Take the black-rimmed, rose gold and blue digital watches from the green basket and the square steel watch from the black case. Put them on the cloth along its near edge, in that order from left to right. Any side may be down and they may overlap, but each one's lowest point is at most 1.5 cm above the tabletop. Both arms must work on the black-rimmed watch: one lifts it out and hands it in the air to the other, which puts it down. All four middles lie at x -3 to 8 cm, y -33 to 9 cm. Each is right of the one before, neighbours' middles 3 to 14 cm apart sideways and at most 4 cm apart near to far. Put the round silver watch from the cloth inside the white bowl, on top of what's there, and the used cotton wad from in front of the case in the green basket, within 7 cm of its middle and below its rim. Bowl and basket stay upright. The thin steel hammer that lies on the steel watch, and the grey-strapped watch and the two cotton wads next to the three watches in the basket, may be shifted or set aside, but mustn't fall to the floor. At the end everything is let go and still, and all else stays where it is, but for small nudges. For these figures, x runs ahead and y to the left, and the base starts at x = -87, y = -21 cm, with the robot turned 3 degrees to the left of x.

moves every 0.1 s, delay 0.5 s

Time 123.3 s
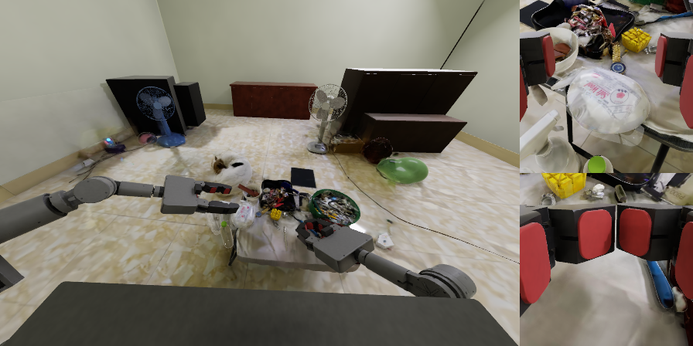C539 R555665355465559573590500543002e619633220 L466636376580550534537504407106e335583284 E500539

R500497498500500500540 L500502499
R500492500500500500540
R499489500500500500512
R498485499500500501540e479489495
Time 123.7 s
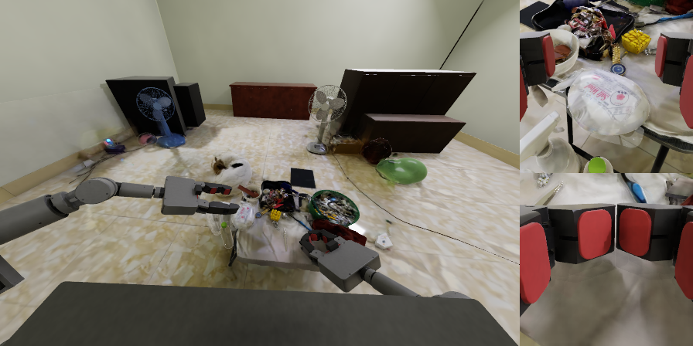C538 R559671343466559573591500542002e622626201 L467635373580550534537504407106e336581281 E500539

R499482499500500500540e485484497
R498489499499500500532
R499496500500500500513
Re503499501 L500504500
